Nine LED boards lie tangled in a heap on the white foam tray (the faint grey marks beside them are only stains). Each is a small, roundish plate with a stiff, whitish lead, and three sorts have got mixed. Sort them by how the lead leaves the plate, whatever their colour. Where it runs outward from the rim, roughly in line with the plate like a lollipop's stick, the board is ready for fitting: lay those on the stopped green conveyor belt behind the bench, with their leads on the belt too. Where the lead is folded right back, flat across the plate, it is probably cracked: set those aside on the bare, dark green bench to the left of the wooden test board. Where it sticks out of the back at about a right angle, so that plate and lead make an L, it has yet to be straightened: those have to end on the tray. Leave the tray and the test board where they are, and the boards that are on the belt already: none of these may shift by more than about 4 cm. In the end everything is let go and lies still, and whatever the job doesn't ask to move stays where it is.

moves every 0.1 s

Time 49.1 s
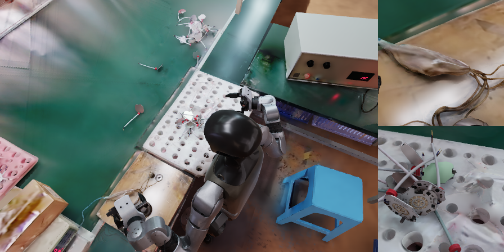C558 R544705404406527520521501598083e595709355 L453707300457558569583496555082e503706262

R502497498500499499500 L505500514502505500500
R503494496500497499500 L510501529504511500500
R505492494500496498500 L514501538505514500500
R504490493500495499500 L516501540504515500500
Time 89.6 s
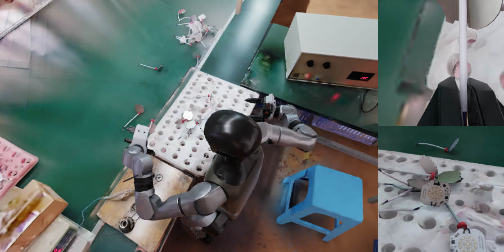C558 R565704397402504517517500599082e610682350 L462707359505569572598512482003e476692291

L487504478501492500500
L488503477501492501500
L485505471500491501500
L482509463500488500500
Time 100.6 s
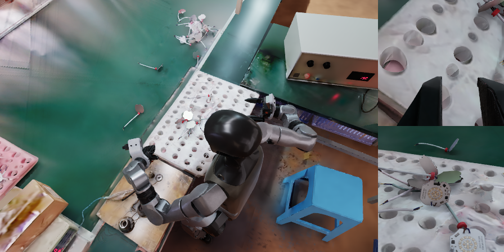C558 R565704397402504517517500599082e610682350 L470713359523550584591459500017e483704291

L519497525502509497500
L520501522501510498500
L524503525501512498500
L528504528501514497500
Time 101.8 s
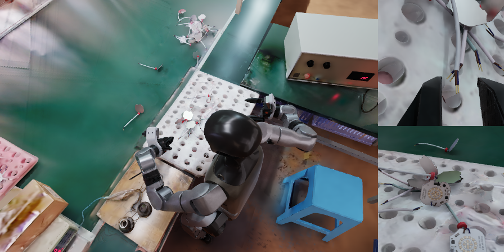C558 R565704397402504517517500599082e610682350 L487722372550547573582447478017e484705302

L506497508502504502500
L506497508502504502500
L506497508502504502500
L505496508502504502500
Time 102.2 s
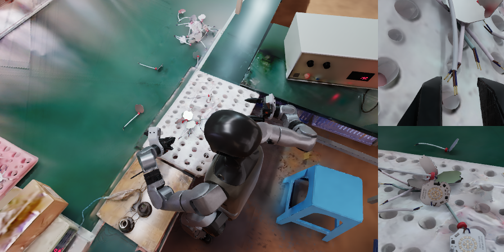C558 R565704397402504517517500599082e610682350 L489724373552547571581446476017e484705303

L503494508502503502500
L502493507502502502500
L502492506502502503500
L502492506502502503500
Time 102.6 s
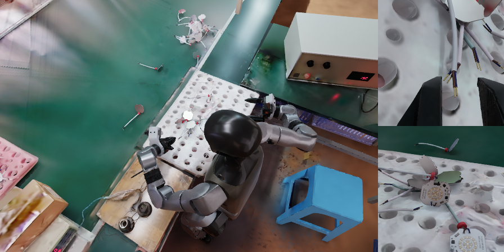C558 R565704397402504517517500599082e610682350 L489724373553547571581446475017e484705303

L501492506502501503500
L501492506502501503500
L501494504
L500496502
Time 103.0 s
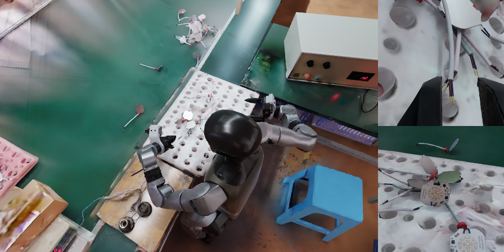C558 R565704397402504517517500599082e610682350 L489723374553547571581448474017e484705304

L500498501
hold
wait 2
L508510507
L516522513
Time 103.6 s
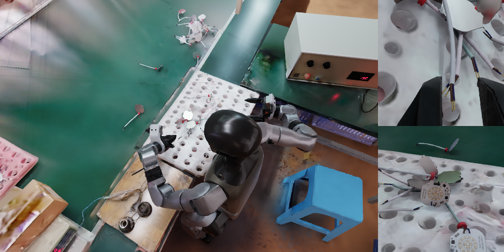C558 R565704397402504517517500599082e610682350 L491724376552547571582449473017e485705305

L514521510
L511520511
L513518515499501500500
L514517515
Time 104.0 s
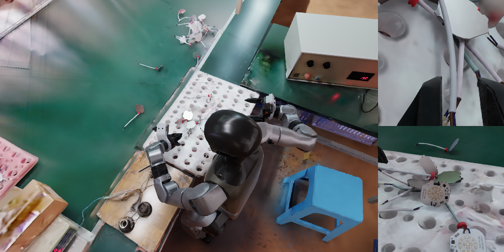C558 R565704397402504517517500599082e610682350 L496729381553546571581448473017e489708309

L509514511
L505509506
L505507505
L504504503
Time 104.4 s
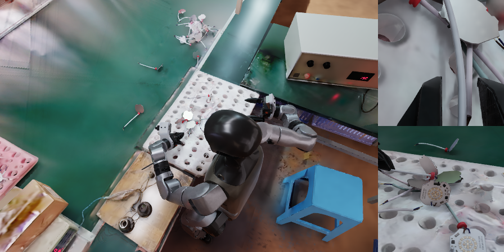C558 R565704397402504517517500599082e610682350 L498732383553547571581448473017e490709311

L502504502
L503502501
L502502500
L502502500500500501495
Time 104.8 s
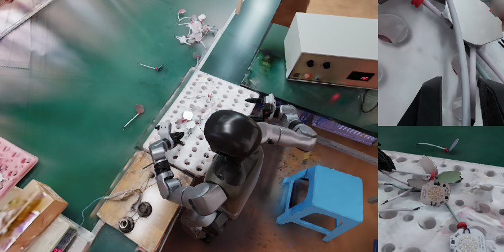C558 R565704397402504517517500599082e610682350 L498733384552547571582449474017e490709311

L502502500500500501495
L502501500500501500492
L502501499500501500493
L501501499500500499495
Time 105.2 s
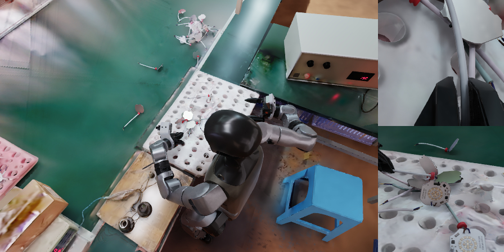C558 R565704397402504517517500599082e610682350 L498733384553547571582449473005e491709311

L500500500500500500495
hold
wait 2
L500500500500500500505
L500494500
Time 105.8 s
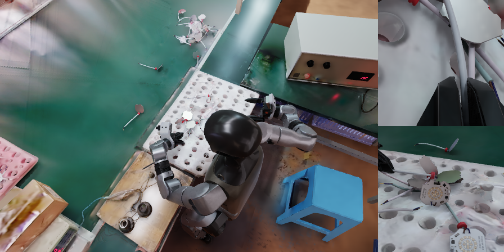C558 R565704397402504517517500599082e610682350 L498733384553547571582449473004e490708311

L500488500
L500477500
L501469500
L501462500
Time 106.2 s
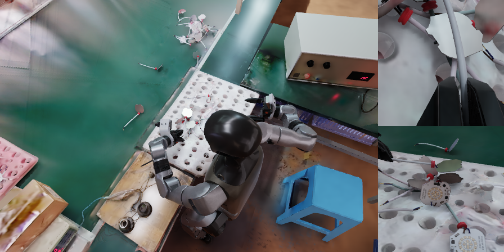C558 R565704397402504517517500599082e610682350 L498726384552548571582450473004e489707312

L501459499
L501472499
L502487499
L501496499
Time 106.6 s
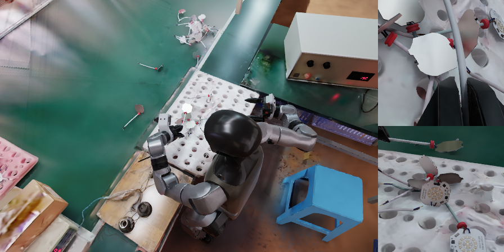C558 R565704397402504517517500599082e610682350 L498718384552548570582449474004e487704314

L501497500
L501497500
L501497500
L501497500
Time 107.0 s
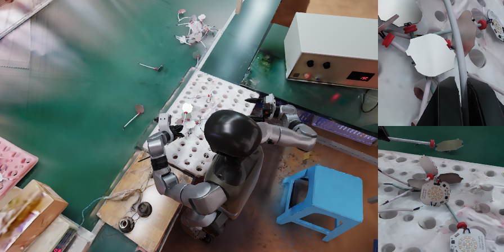C558 R565704397402504517517500599082e610682350 L498717384553547570582449473004e487704314

hold
hold
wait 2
L485503501499493501500
L469505503499487502500
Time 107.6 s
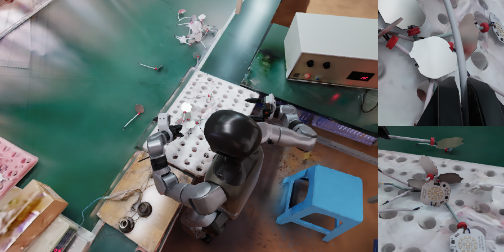C558 R565704397402504517517500599082e610682350 L496717384550547572583449476004e487704314

L468505503498487502500
L464508501497485502500
L461508499497483503500
L466506498498485503500
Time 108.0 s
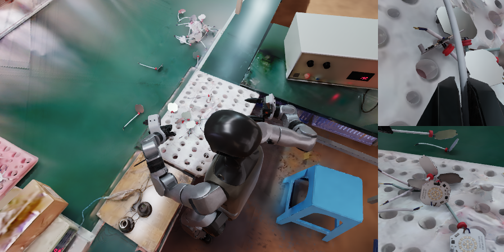C558 R565704397402504517517500599082e610682350 L484718385535550579587451492004e486703313

L465508495498485502500
L461509493497484502500
L466508493497486502500
L465508492497485503500
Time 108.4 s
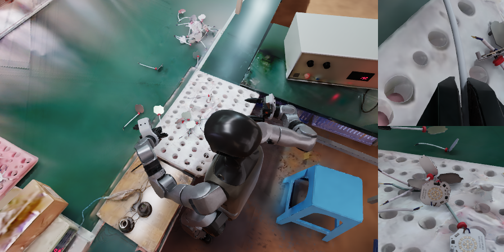C558 R565704397402504517517500599082e610682350 L473720383520553583588453508004e486704312

L462508490497484503500
L467509490497485503500
L466509488497485503500
L463509486497484503500
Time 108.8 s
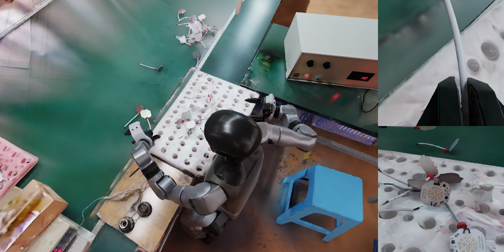C558 R565704397402504517517500599082e610682350 L462721379504555583586456525004e486704311

L468507488498486503500
L467508485497485503500
L465508483497483503500
L471507485497486502500
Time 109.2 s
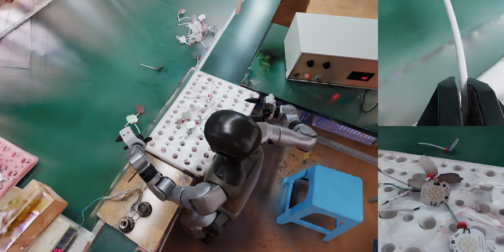C558 R565704397402504517517500599082e610682350 L452723375490556582582459539004e486704310

L469508483497485503500
L467509481496483503500
L472508484497486503500
L472508482497485503500
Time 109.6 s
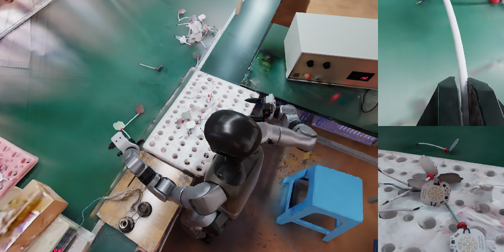C558 R565704397402504517517500599082e610682350 L441725369472558577574462556004e486705309

L469510478496483504500
L476508482497487503500
L476508481497486503500
L473508477496483503500
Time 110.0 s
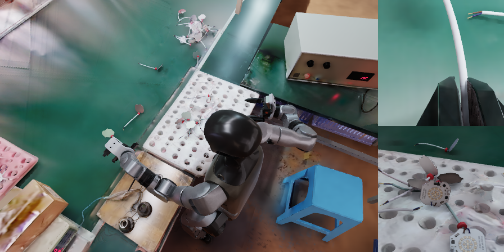C558 R565704397402504517517500599082e610682350 L432727363457559569563465569004e486706309

L471513471495479504500
L473516470495479504500
L482512480496486504500
L488514492497493503500
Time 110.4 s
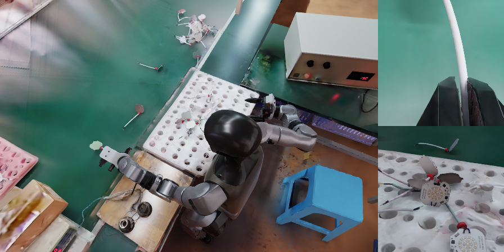C558 R565704397402504517517500599082e610682350 L424731355442559557548469582004e488708309

L493521499497497502500
L495525502497498502500
L497517502498499502500
L499515502
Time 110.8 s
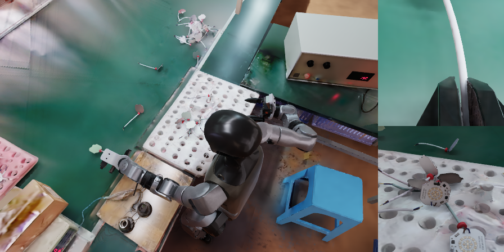C558 R565704397402504517517500599082e610682350 L423737355440559554545469584004e489708310

L500513503498501502500
L500513503497501502500
L500511503497501502500
L500508503498502502500
